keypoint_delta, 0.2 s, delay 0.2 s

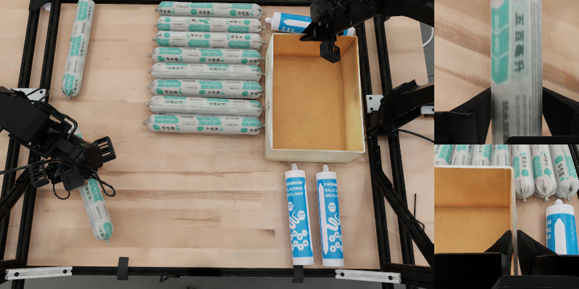R 225 813 494, -63 78 3, 4 -1 100, 3. L -303 855 149, 7 96 -26, -93 -3 -38, 43. Camera 915, 1 97 25, 100 -1 0

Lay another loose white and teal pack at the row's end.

R500500500500500505500500496 L552504527581503533487499520
